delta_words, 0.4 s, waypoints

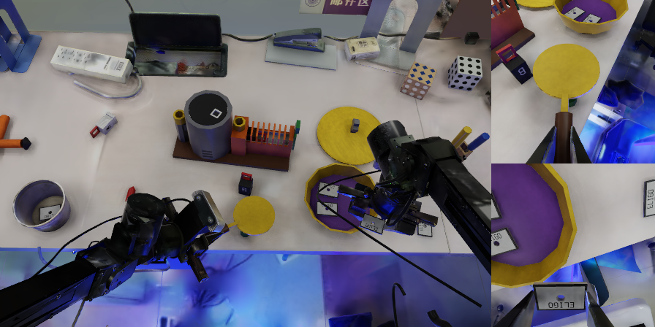R 248 742 277, 0 100 0, 93 1 -37, 43. L -47 761 263, 71 59 38, 47 -1 -88, 16. Camera 840, 1 88 47, 100 -1 0

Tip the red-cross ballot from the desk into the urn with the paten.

R left 57 up 9 near 1 ccw 2 close 6 L right 37 up 7 near 14 tipaway 1 ccw 9 tipright 1 close 16
